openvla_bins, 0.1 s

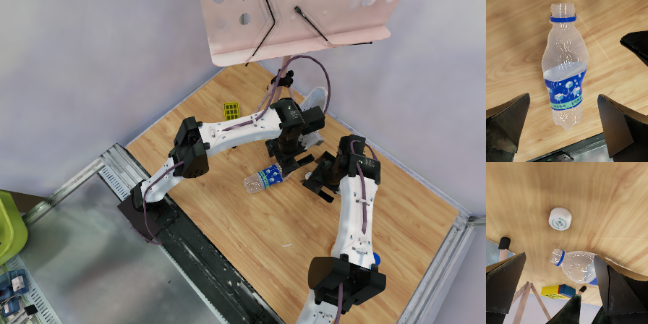R 248 40 709, 1 19 98, -59 80 -15, 85. L 131 6 697, 23 44 87, 39 78 -49, 85. Camera 750, 0 -33 -94

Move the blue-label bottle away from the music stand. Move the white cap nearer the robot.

128 128 128 129 128 128 254 128 128 128 128 128 128 255
